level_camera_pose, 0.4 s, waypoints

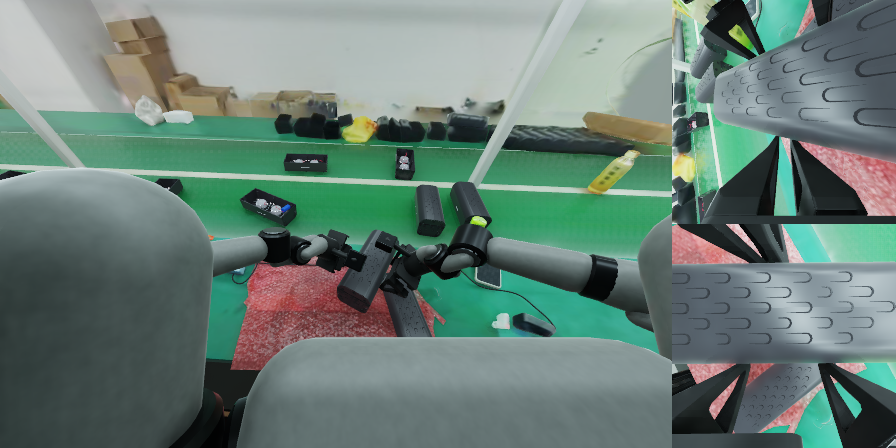R 150 537 336, -44 87 23, 49 2 87, 84. L 48 524 384, 64 73 24, -38 57 -73, 13. Base. Camera 648, 1 71 70, 100 -1 0
R538634334456587523549502587084 L512631346564573524462557427013 B500500500

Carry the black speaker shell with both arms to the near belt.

R549634335457588522548502588084 L523631347566572522461558428013
